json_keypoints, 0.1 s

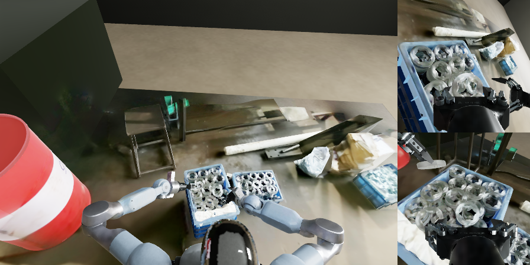R 504 -64 506, 50 46 -73, 74 -67 8, 103. L 513 107 562, 38 -66 -64, -23 -74 63, 72. Camera -64 72 1782, 65 4 -76, 7 -100 1
{"right": {"points": [443.8, -119.4, 593.4, 458.5, -22.4, 500.8, 549.6, -105.0, 510.9]}, "left": {"points": [467.3, 186.8, 639.3, 502.4, 73.2, 590.9, 523.1, 141.1, 533.0]}}

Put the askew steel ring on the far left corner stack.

{"right": {"points": [454.1, -109.7, 582.1, 471.7, -16.2, 489.5, 555.8, -92.4, 498.5]}, "left": {"points": [467.3, 187.0, 639.5, 507.1, 88.6, 578.1, 518.5, 125.9, 546.3]}}
